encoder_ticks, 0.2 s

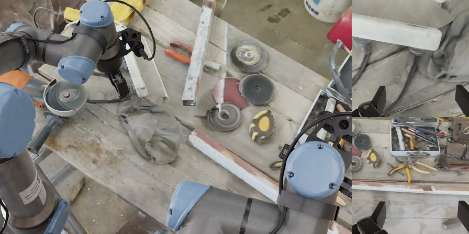R joints -72 -53 -112 -76 82 14, 374 -340 424, 49 0 -87, 2 -100 1, 88. L joints -75 -93 -125 -50 87 40, 465 261 92, 6 -3 -100, -43 -90 0, 88. Camera -132 -366 1338, 42 30 -86, 58 -82 0
1227,1441,776,1180,2978,2206,88,1199,991,628,1483,3043,2506,88

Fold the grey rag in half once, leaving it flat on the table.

1227,1441,776,1180,2978,2206,88,1144,920,600,1552,3075,2504,88
